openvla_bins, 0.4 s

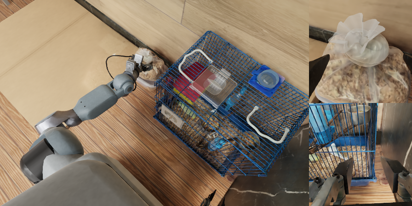R 265 379 751, 60 -48 64, 75 62 -24, 40. L -58 -263 1091, 30 -59 75, 94 32 -13, 98. Camera 1197, 0 -36 -93

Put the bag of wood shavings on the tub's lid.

128 128 128 128 128 128 101 106 174 86 127 129 129 254
